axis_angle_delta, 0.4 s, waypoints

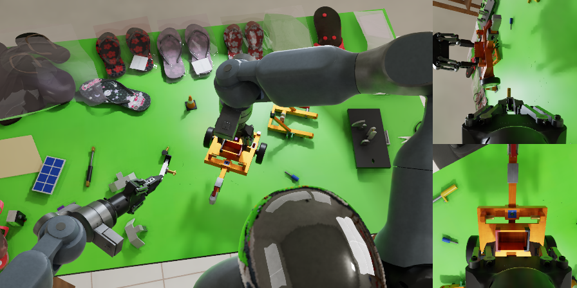R 448 -31 173, 1 0 -100, 49 87 0, 54. L 391 171 172, 53 -69 -49, -36 34 -87, 12. Camera -38 104 1206, 43 -8 -90, -18 -98 0

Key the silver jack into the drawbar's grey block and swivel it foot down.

right position: -0.1 0.1 -0.1; rotation: 0.58 0.55 -0.60 0.3; gripper: 1.3
left position: -5.1 -5.7 1.6; rotation: -0.87 -0.36 -0.33 16.6; gripper: 0.0
